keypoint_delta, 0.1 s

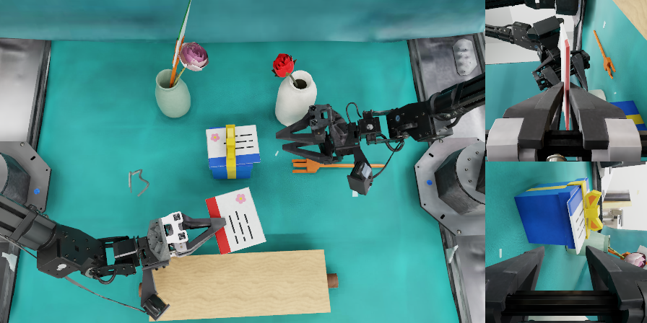R 95 731 300, -94 33 -3, -33 -93 15, 43. L -30 688 128, 95 13 28, -12 99 -3, 2. Camera 827, 1 94 33, 100 -2 0

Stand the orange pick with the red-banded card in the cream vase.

R506482484543551503516565536 L500500500501495500499504500
